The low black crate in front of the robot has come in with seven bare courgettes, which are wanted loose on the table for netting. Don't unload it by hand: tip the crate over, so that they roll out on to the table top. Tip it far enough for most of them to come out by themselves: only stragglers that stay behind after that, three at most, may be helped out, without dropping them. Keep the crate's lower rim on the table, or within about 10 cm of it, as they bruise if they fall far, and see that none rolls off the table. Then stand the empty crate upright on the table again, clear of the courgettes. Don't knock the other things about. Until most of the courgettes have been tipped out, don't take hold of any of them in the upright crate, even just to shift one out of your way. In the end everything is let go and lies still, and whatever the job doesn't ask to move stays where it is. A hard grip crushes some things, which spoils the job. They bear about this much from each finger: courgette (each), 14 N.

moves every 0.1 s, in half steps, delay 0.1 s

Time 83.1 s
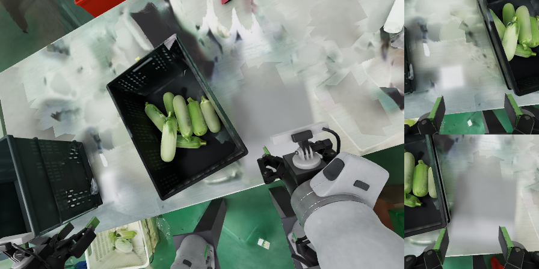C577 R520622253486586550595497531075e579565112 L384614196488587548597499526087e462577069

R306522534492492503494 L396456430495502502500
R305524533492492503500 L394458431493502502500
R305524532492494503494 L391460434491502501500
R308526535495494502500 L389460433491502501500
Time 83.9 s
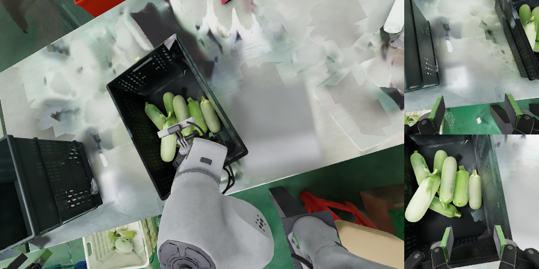C577 R467632256484587546592496540063e560552145 L357604177487586549597499526087e457573071

R311530538495494502500 L485494494491504501500
R310534536493496502500 L491496495491504501500
R311536534493496502500 L493494495491504501500
R308540530491496501500 L493494495493504502500
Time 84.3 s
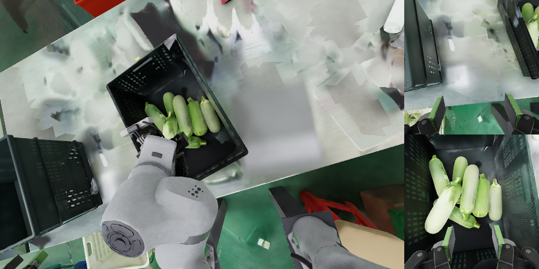C577 R441637259484587546590494544059e550553169 L356604177487587548597500526087e456572073

R306548523491496501500 L494494498495502502500
R305554516491496501500 L496496500
R309560511494496500500
R314564509496496499500
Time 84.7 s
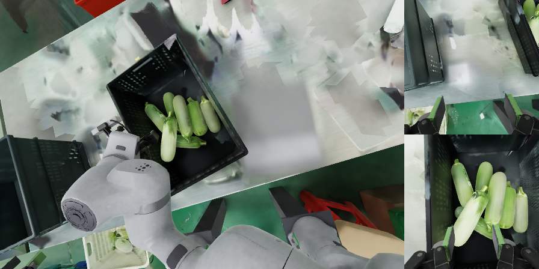C577 R415644259482589542588496548059e538564193 L355603176487588546597501525087e455571073

R345556506
R375546507
R422526513
R457504517
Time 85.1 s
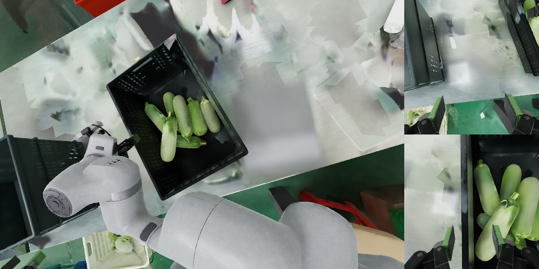C577 R394654257481590538586496551059e521579201 L355603176487588546597501525087e455571074

R481490521
R493484519
R497484514
R498488512
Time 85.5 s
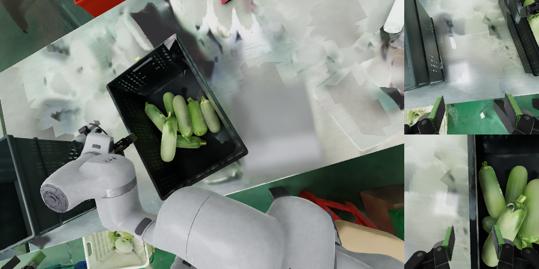C577 R391655258481590538586497550059e517583201 L355603176487588546597501525087e455571074

R497492507
R496496505
R496502500
R497504501
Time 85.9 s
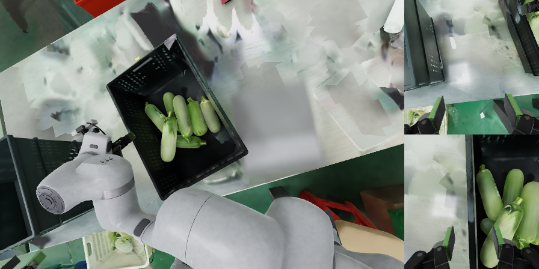C577 R390653259482590540587495549059e517584201 L355603176487588546597501525087e455571074

R497504501
hold
hold
hold
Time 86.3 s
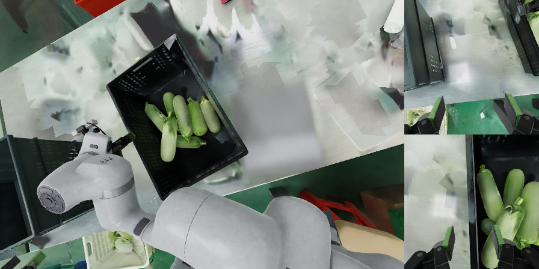C577 R390654260482590540587496549059e516584201 L355603176487588546597501525087e455571074

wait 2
R504542500500498500500
R508586501
R508616501
R505630498
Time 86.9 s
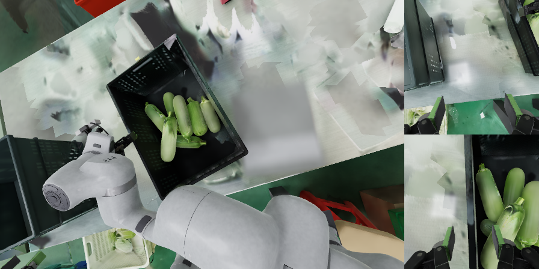C577 R390659260483590541587495549059e516586202 L355603176487588546597501525087e455571074

R504604495
R503574493
R503542493
R502522494
